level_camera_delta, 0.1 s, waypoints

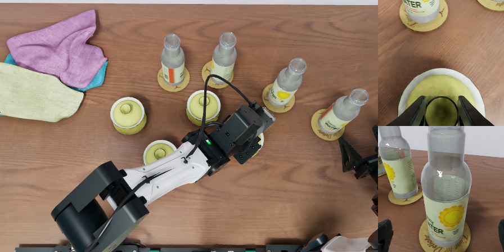R 428 794 261, -31 19 93, 95 2 31, 90. L 164 816 275, 52 74 43, 64 0 -77, 27. Camera 913, 2 94 34, 100 -2 0

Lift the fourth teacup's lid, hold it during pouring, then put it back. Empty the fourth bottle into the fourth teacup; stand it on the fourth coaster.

R501500500499501499501 L498498499499500501564
